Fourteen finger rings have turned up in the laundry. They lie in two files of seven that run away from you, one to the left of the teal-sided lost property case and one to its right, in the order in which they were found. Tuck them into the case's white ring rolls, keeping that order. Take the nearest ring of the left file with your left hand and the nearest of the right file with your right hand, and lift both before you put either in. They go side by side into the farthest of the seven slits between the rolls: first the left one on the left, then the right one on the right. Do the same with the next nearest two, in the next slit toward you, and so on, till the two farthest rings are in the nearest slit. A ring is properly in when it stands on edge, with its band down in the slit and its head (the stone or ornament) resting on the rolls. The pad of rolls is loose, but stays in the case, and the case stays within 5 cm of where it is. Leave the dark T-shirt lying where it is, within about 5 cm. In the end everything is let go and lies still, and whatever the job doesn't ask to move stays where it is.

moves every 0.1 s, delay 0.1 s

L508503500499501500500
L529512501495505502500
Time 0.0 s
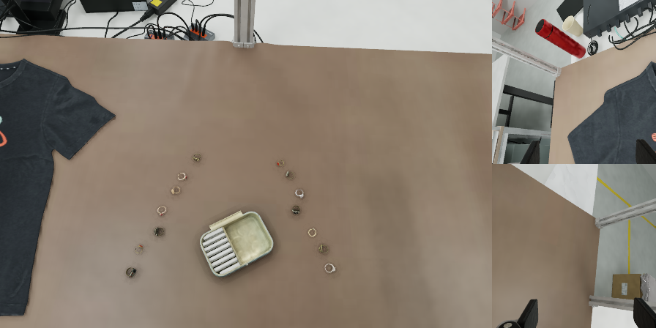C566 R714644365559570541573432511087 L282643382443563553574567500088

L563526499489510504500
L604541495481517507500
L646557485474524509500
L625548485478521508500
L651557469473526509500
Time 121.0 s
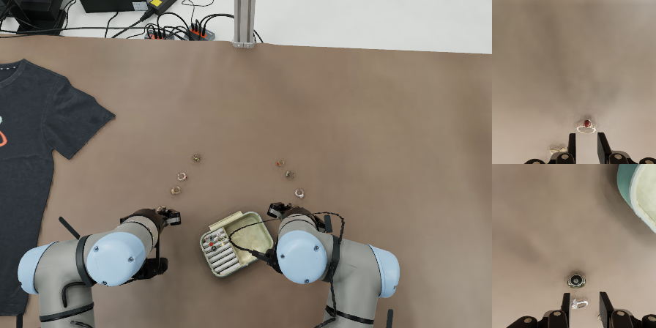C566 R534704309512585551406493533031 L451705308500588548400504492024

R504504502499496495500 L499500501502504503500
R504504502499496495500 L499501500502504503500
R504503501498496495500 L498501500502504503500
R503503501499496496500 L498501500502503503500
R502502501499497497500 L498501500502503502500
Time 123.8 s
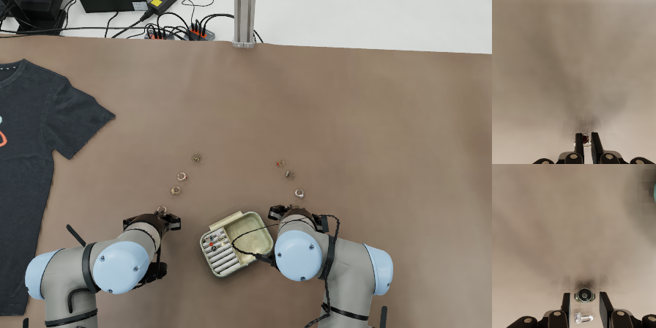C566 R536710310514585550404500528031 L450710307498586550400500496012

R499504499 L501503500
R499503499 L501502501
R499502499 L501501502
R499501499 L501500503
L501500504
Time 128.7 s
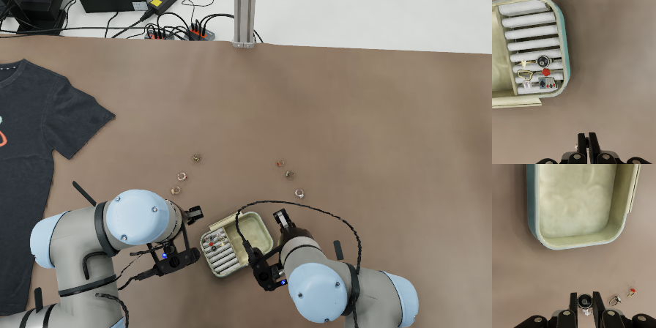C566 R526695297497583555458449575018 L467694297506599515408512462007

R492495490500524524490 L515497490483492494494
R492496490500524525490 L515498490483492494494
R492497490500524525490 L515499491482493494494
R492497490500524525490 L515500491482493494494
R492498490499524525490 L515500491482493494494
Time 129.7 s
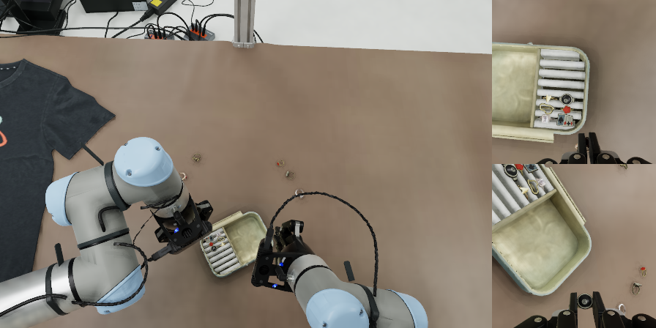C566 R521694291483579559527446580018 L476695290518596480416504446007

R493501490496523525490 L515501491481497494494
R493501490496522525490 L515500491481498494494
R494501492497517519490 L512500494486499495494
R495501493497516518490 L511499494487500495494
R495501493497515517490 L511499494488501495494
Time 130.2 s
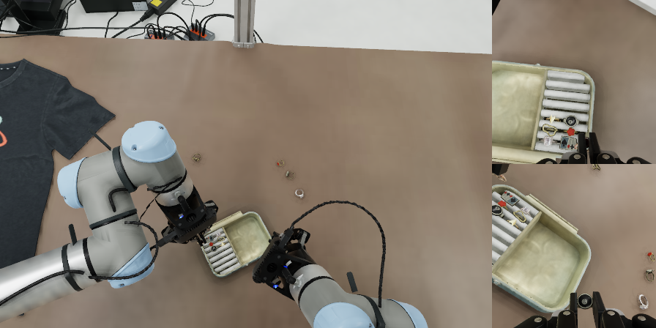C566 R519694288477577560555459573018 L479696287524590463417499444007

R496501494497514516490 L510499495489501495494
R496501494497513516490 L510500495489502495494
R496500494497512515490 L509500495490503495494
R496500494497512514490 L509500495491503495494
R497500495497511513490 L508499496492503495494
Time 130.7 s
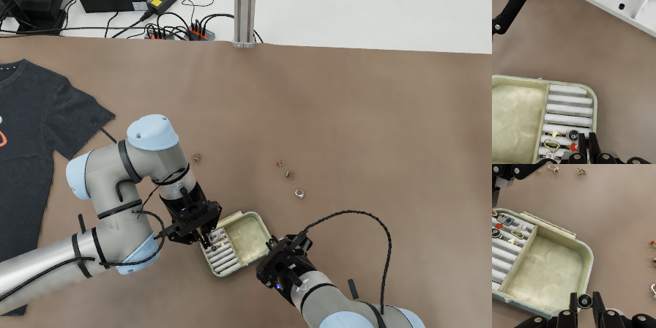C566 R517695287473575561570472565018 L482696285527584452416496446007

R497501495497510512490 L508499496493503495494
R497501495497509511490 L507499497493503495494
R497501496497508510490 L506499497494503495494
R498500496498507509490 L506499498495503496494
R498500497498507508490 L506499498496503496494
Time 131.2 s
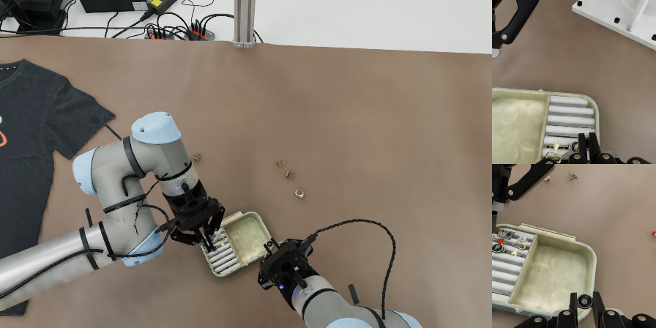C566 R516695285471573562579482558018 L484696284529579445414496448007

R499500497498506507490 L505499498496502496494
R499500497498505506490 L505499499497502497494
R499501497498505506490 L504499499497502497494
R499501497498505506490 L504499499497502497494
R499501498498505506490 L504499499497502497494
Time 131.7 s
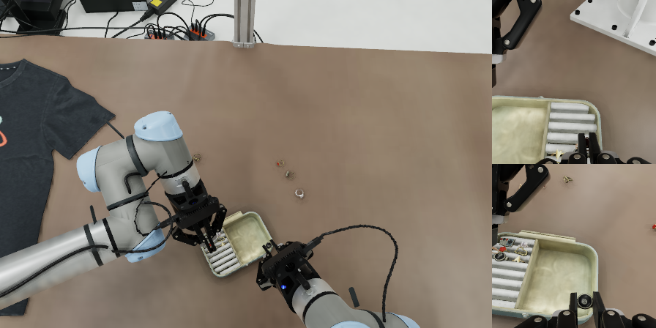C566 R516695284469572562583489554018 L485696283530575442413497451007

R499500498498505507490 L505499498497502497494
R499500498498505507490 L505499498497503496494
R499500497499505507490 L505499498497503496494
R499500497499505507490 L505499499498503496494
R499500497499505506490 L505499499498503496494
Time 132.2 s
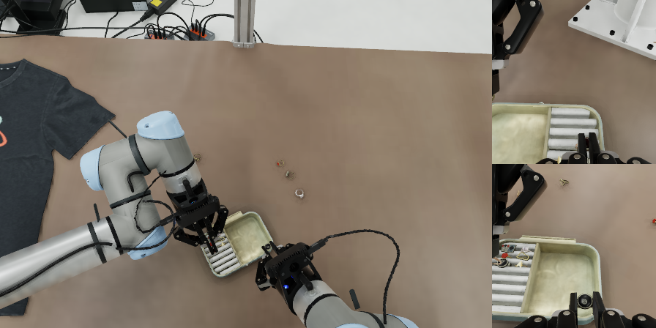C566 R515695284468571562587496550018 L486696282531572438412498453007

R499500498499504505490 L504499499498502497494
R499500499499503503490 L503499500
L502499500
L501499501
L501499501
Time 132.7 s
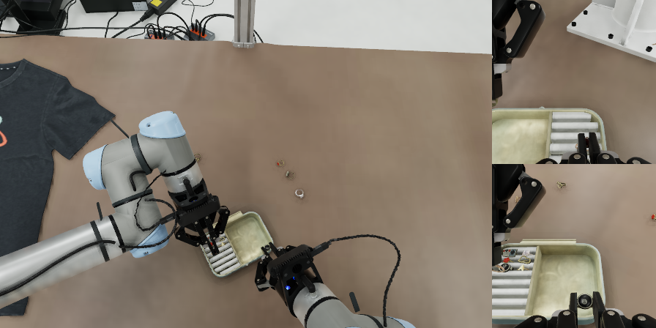C566 R515695283467571563588500547018 L487697282532570437411499454007

L501499501
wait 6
L500502500
L500503500
L500504499
L500504499
L500504499
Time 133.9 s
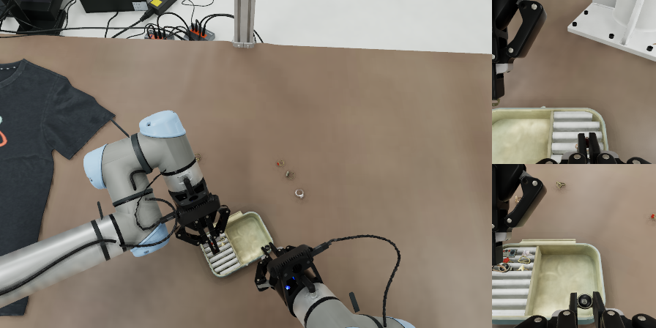C566 R515695283467571563589500547018 L487697283532570437411500454007

L500504498
L500505498
L500505498
L501505498
L501505498
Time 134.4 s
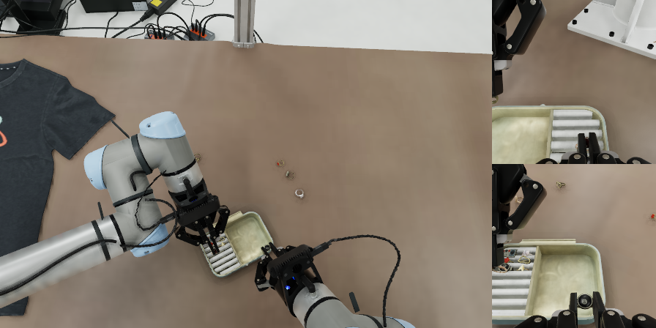C566 R515695283467571563589500547018 L487698283532571437411500454007

L501505498
L501505498
L500505498
L500505498
L500505498
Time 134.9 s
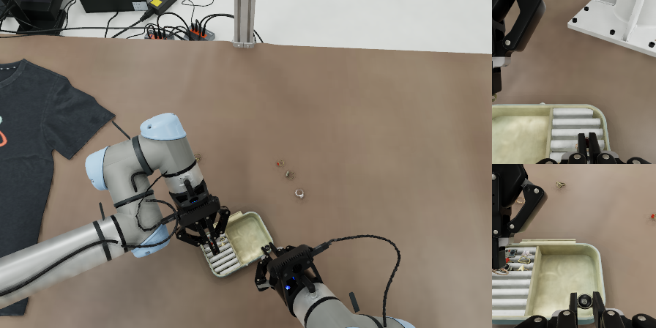C566 R515695283467571563589500546018 L487699283532571437411500454007

L500505498
L501505498
L501505498
L500505499
L500505499
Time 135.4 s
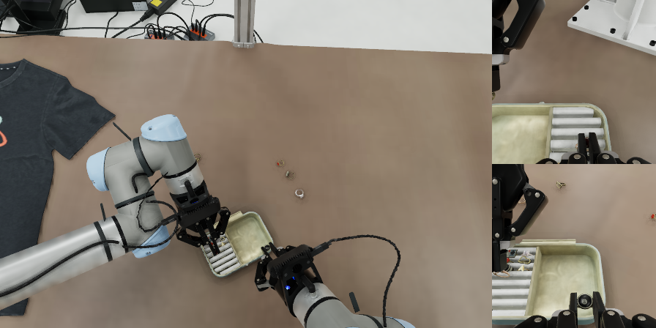C566 R515695283467571563589500546018 L487700282532570437411500454007

L500505499
L500505499
L500505498
L500505498
L500504498
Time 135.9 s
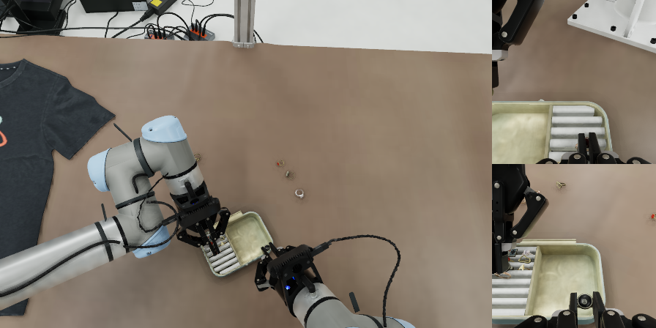C566 R515695283467571563589500546018 L487701282532570437411500454007

L500503498
L500502498
L500502498
L500501499
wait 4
R498499500 L500500500501499500514
